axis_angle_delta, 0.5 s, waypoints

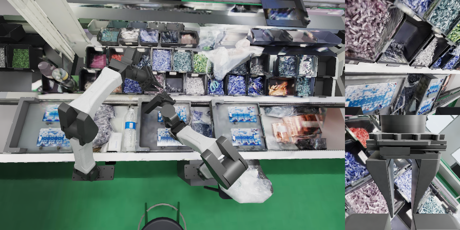R 385 -76 243, 94 30 -18, 34 -66 67, 1. L 397 -46 269, 15 -66 -73, 35 -66 67, 25. Camera 36 -67 956, 31 -6 -95, -1 -100 6

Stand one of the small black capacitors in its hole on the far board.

right position: -1.1 -0.3 0.2; rotation: 0.27 0.92 -0.27 2.2; gripper: 0.0
left position: -1.0 2.3 0.9; rotation: 0.13 -0.79 -0.60 8.1; gripper: 2.4
